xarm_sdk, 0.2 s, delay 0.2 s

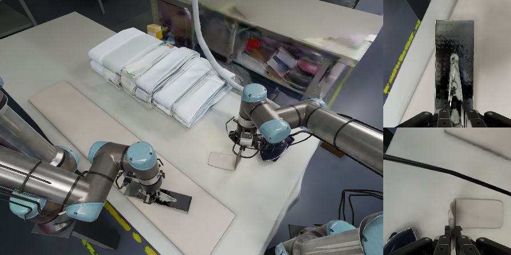R 330 -226 167, -2 -8 -100, 14 99 -8, 9. L 102 109 118, 0 0 -100, 99 -13 0, 17. Camera -165 -65 918, 61 8 -79, 12 -99 0
right.set_servo_cartesian([330.4, -226.3, 166.7, -175.5, -0.4, 172.1])
right.set_gripper_position(83)
left.set_servo_cartesian([101.7, 108.7, 118.0, 179.9, 0.2, 82.7])
left.set_gripper_position(168)

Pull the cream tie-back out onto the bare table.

right.set_servo_cartesian([341.9, -133.7, 146.9, -144.3, -0.3, 172.1])
right.set_gripper_position(0)
left.set_servo_cartesian([101.8, 108.8, 117.8, 179.9, 0.2, 82.6])
left.set_gripper_position(0)
